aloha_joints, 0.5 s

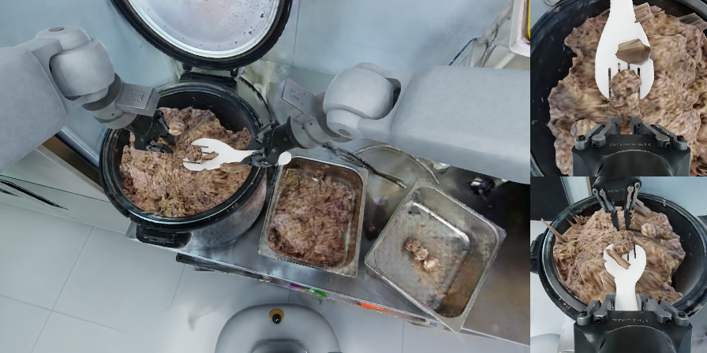R joints -112 -72 74 99 112 -21 -24, 480 87 315, 16 60 -78, 97 -26 -1, 32. L joints 104 57 -46 -87 -57 -4 59, 525 259 275, 10 -20 -98, -96 26 -15, 16. Camera 180 52 876, 40 -1 -91, -4 -100 0
[1.819, 0.990, -0.806, -1.517, -1.001, -0.066, 1.021, 0.16, -1.951, -1.253, 1.290, 1.723, 1.947, -0.369, -0.416, 0.31]

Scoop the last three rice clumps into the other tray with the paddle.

[1.813, 0.997, -0.814, -1.530, -1.012, -0.051, 1.017, 0.16, -1.951, -1.253, 1.290, 1.723, 1.947, -0.369, -0.416, 0.00]
